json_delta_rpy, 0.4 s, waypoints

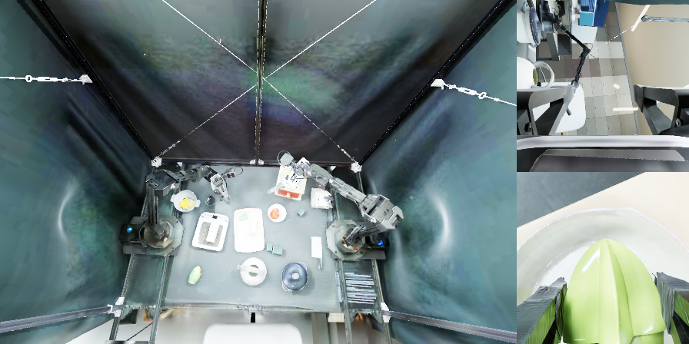R 296 -168 160, 34 34 -88, 82 -56 10, 42. L 135 129 208, -75 -63 23, 19 12 97, 64. Camera -218 7 1238, 44 -1 -90, 2 -100 2

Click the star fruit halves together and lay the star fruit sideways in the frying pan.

{"right": {"position": {"x": 1.2, "y": 0.7, "z": -16.8}, "rotation": {"roll": -0.4, "pitch": 0.8, "yaw": 0.2}, "grip": 0.54}, "left": {"position": {"x": 0.0, "y": 0.0, "z": 0.1}, "rotation": {"roll": 0.0, "pitch": 0.1, "yaw": 0.0}}}
